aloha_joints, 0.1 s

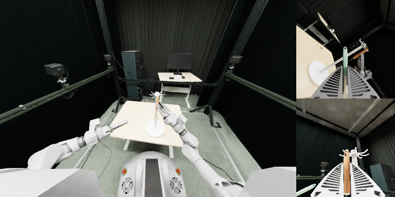R joints -70 -6 -8 -63 42 48 66, 380 -55 357, 56 62 55, 75 -66 -1, 19. L joints 92 20 -29 -107 -51 59 -58, 286 182 272, 59 -81 -5, -42 -35 84, 11. Base. Camera -120 24 732, 84 0 -54, 0 -100 -1
[1.613, 0.351, -0.506, -1.865, -0.894, 1.024, -1.018, 0.09, -1.227, -0.110, -0.135, -1.091, 0.735, 0.836, 1.157, 0.16, 0.000, 0.000, 0.000]

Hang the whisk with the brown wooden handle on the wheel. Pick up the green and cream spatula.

[1.613, 0.351, -0.506, -1.865, -0.894, 1.024, -1.018, 0.00, -1.225, -0.111, -0.134, -1.090, 0.735, 0.836, 1.157, 0.00, 0.000, 0.000, 0.000]
